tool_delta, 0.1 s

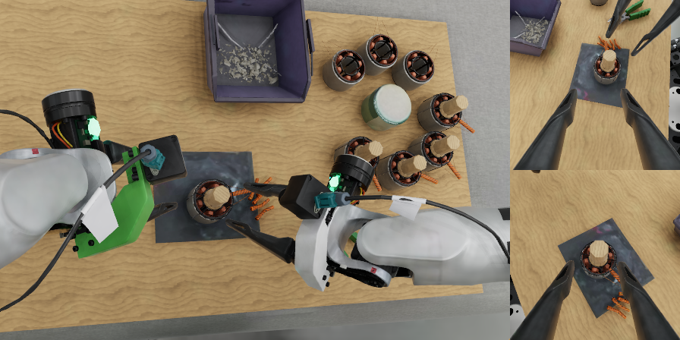R 195 609 105, -71 61 34, 43 0 90, 40. L 103 571 113, 76 62 21, 27 -1 -96, 40. Camera 712, 31 93 21, 95 -32 0

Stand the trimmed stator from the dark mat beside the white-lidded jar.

R499502505500500500501 L500500500500500500501
